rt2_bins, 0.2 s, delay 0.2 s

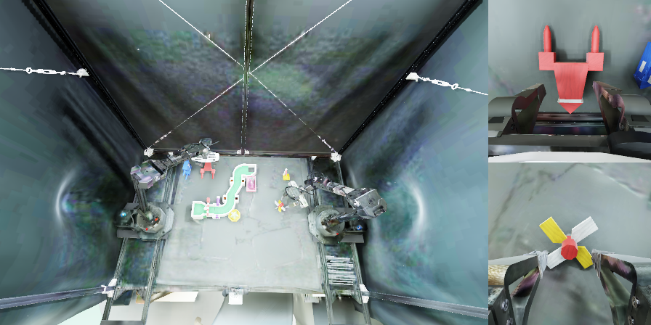R 107 -240 53, -30 65 -70, 91 42 1, 43. L 332 207 55, 8 -2 -100, 0 100 -2, 63. Camera -234 9 1226, 45 -1 -90, 2 -100 2

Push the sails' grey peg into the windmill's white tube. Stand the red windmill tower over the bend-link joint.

0 126 131 125 128 129 128 83 129 127 123 127 128 128 4
